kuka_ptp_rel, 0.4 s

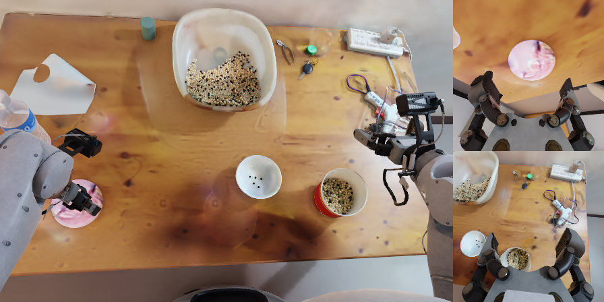R joints -89 -79 92 -126 -77 -2 65, 452 -242 204, 78 11 -61, 14 -99 -1, 121. L joints 76 -37 -70 -92 40 -16 -78, 334 423 50, 2 2 -100, -48 -88 -2, 120. Camera 148 202 855, 35 -15 -93, -3 -99 14

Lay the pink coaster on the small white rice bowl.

L: PTP_REL {A1 -1.97, A2 -1.04, A3 5.87, A4 4.97, A5 1.90, A6 0.23, A7 5.54}
L: GRIP(120.6)
